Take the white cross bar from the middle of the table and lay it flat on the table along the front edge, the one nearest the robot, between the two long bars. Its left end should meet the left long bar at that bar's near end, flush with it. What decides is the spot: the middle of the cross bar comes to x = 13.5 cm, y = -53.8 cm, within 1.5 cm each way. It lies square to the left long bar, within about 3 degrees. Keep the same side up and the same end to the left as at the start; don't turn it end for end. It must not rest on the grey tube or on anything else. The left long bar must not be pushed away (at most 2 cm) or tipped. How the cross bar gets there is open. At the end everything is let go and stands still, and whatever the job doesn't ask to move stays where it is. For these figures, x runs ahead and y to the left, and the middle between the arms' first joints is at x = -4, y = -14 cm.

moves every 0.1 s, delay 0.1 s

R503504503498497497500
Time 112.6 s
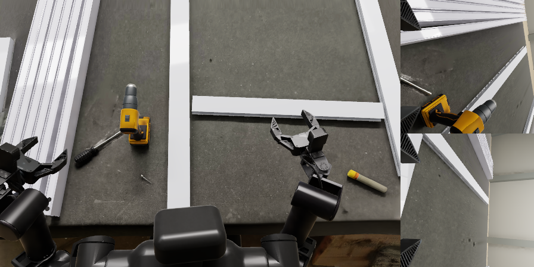C571 R574755358474529592596501527103e569779236 L382750329529557577593504462103e387765229

R505509507496494494500
R508513511494492490500
R509516513492490488500
R510517513492489487500
R511517513492489487500
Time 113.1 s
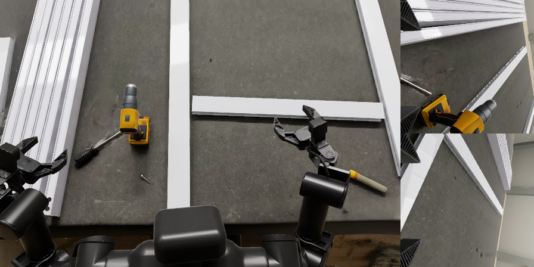C571 R577761363467542585591490540103e584773239 L382750329529557577593504462103e387765229

R510518512491490487500
R510517512492490486500
R509517512492489487500
R509518511491489487500
R509517511492489487500
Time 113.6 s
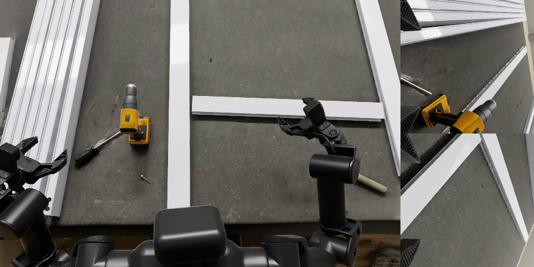C571 R581770369464561570577478559103e601759246 L382750329529557577593504462103e387765229

R509516511492489487500
R509517510492490487500
R509515510492490487500
R507515510492489487500e509473524
R508514510492489487500
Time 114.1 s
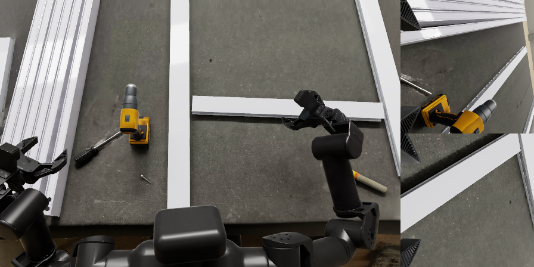C571 R585779373468579553557472577103e609746257 L382750329529557577593504462103e387765229

R508514509492489487500
R507513510492490487500
R506513509492490487500
R503513509492489488500
R504513509492489488500
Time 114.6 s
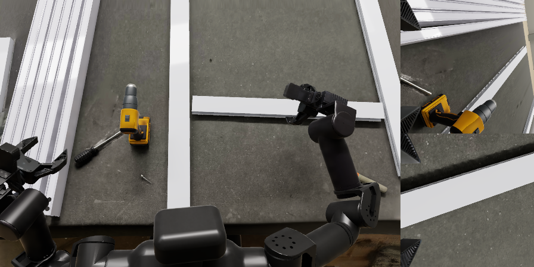C571 R589788377480592535533473590103e607738270 L382750329529557577593504462103e387765229

R503512508493490489500
R501507506496494493500
R501506504497495494500
R503506503496495493500
R501507503495495494500
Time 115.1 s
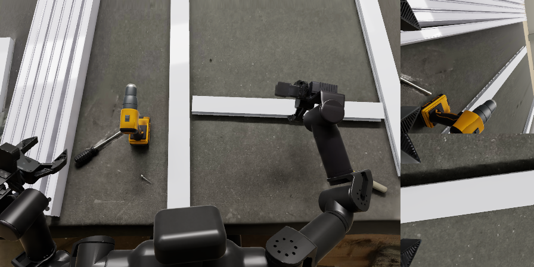C571 R591793380492597524516478596103e602735279 L382750329529557577593504462103e387765229

R500506504496495495500
R501506503497495495500
R502506502497495494500
R501505502497496495500
R499502502498498498500
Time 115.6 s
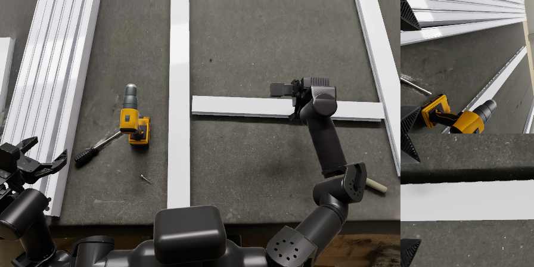C571 R591796381500599517505483598103e598734284 L382750329529557577593504462103e387765229

hold
hold
hold
hold
R500510501
R501520503
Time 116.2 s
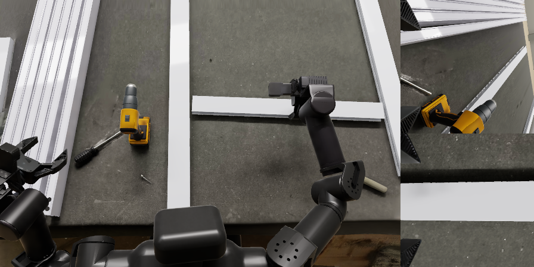C571 R591797382501599516504484599103e597734285 L382750329529557577593504462103e387765229

R501526502
R500524502
R500520502
R500512501
R500509500
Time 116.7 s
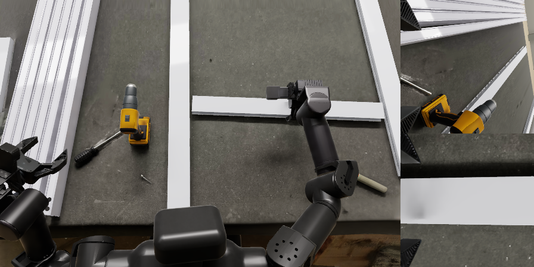C571 R591807383501599516504484599103e593736287 L382750329529557577593504462103e387765229

R500510501
R500511501
R500509500
R500508501
R500508501
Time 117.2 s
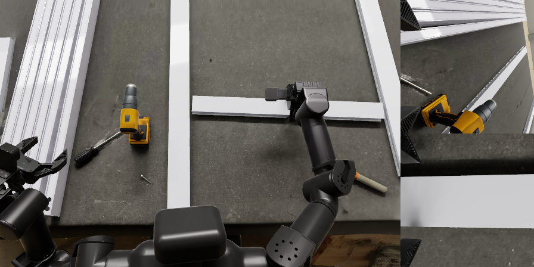C571 R591811384501599516504484599103e592737288 L382750329529557577593504462103e387765229

R500506500
R501504501
R501504501
R500502501500500500460
R500500501500500500460
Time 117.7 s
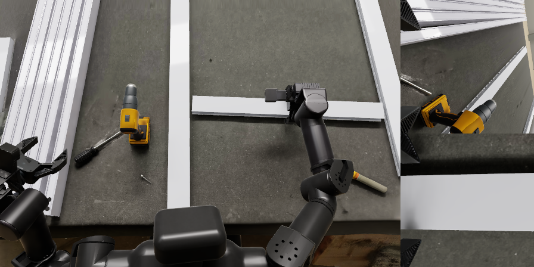C571 R592814384501599515504485599101e590738289 L382750329529557577593504462103e387765229

R500500501500500500460
R500500500500500500460
R500500500500500500460
R500500500500500500460
R500500500500500500460
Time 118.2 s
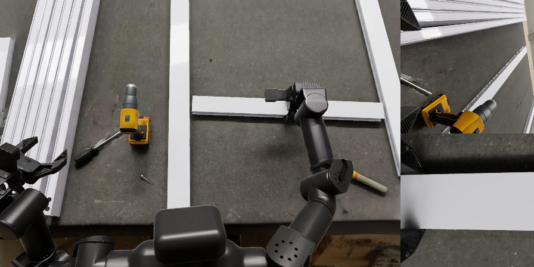C571 R591814384501599515504485599076e590737289 L382750329529557577593504462103e387765229

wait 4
R500493500
R500486500
R500474501
R500464502
R500462502
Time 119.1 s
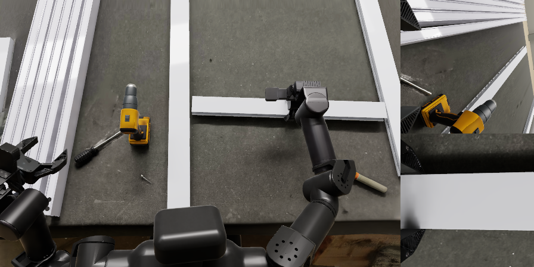C571 R591809382501599514504486599076e592736288 L382750329529557577593504462103e387765229

R500466498
R500480499
R500491502
R500497502
R500497502
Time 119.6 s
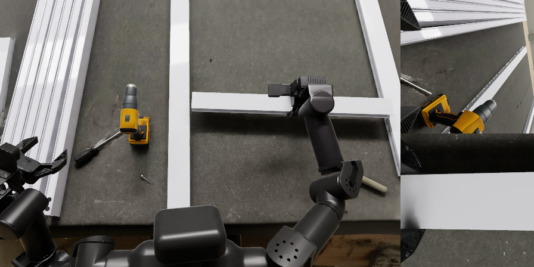C571 R592799382501599515504485599076e596734286 L382750329529557577593504462103e387765229

R500496502
R499496502
R499497502
R500497501
hold
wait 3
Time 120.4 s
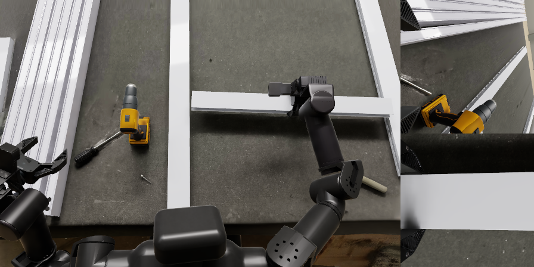C571 R591798382501599515504485599076e597734285 L382750329529557577593504462103e387765229

R500500486
R500500472
R501502464500499499490
R501503462
R500503461499498500490
R501503462
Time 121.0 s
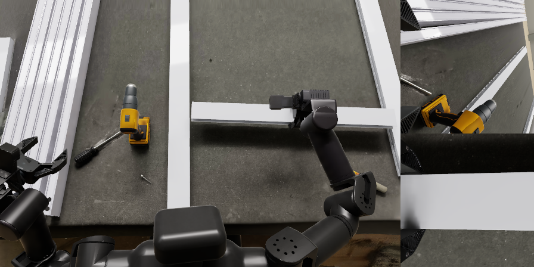C571 R591797368500599516504484599076e607735273 L382750329529557577593504462103e387765229

R501502462
R501502462500499499490
R501502462
R502502461499498499490
R502502462
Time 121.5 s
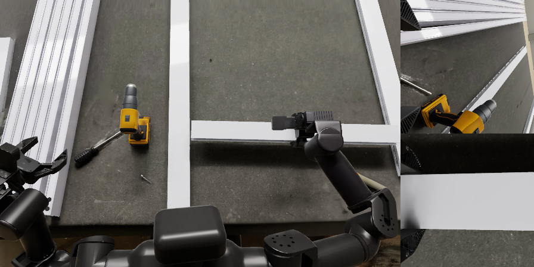C571 R591797349500599516502484599076e617728257 L382750329529557577593504462103e387765229

R503502462
R502502461
R503502461
R503502461499498499490
R504501461
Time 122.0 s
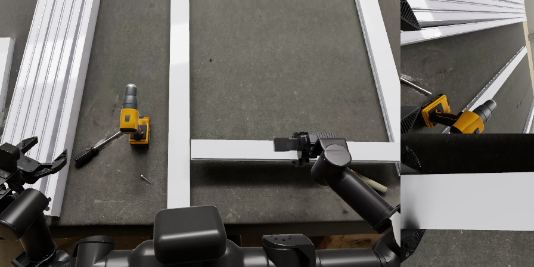C571 R591797331499599517501484599076e623709245 L382750329529557577593504462103e387765229

R505502460
R504502460
R504501461
R504500462499499499490
R503500461
